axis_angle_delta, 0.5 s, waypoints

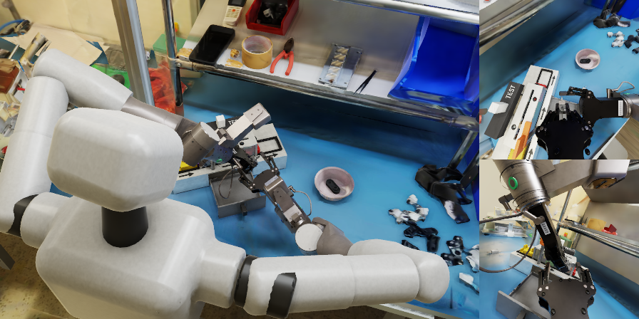R 427 -89 136, 62 78 9, 73 -62 30, 66. L 431 -85 141, 53 -35 -77, -63 -77 -8, 15. Camera -310 -292 1108, 60 19 -78, 31 -95 0

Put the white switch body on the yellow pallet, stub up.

right position: -0.9 -1.8 -0.1; rotation: -0.80 -0.33 -0.50 0.3; gripper: 6.6
left position: -1.1 0.9 1.3; rotation: 0.64 0.36 -0.69 0.2; gripper: 0.4
